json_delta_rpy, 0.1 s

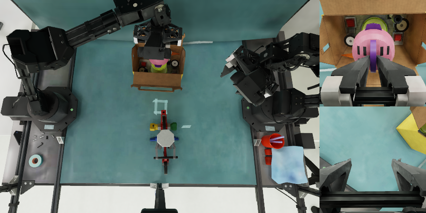R 40 -231 268, 0 27 -96, 70 69 20, 65. L 185 4 216, -4 -2 -100, 8 100 -2, 9. Camera -152 -1 784, 21 0 -98, 0 -100 0

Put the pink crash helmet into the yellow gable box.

{"right": {"grip": 1.00}, "left": {"position": {"x": -0.3, "y": -0.2, "z": -5.2}, "grip": 0.00}}
